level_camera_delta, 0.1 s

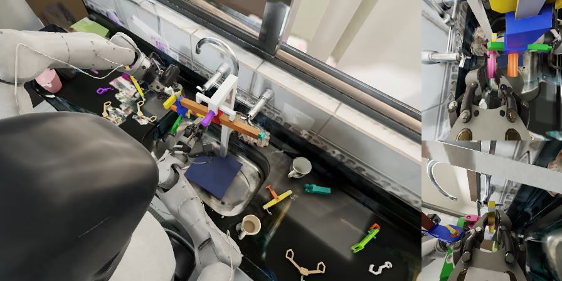R -33 752 465, 52 -18 83, 25 97 5, 15. L -112 695 521, 73 62 -27, -52 26 -82, 16. Camera 931, 0 89 45, 100 0 0

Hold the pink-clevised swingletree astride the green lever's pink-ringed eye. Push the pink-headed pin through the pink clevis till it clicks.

R499498500500500500485 L506498494498501497484
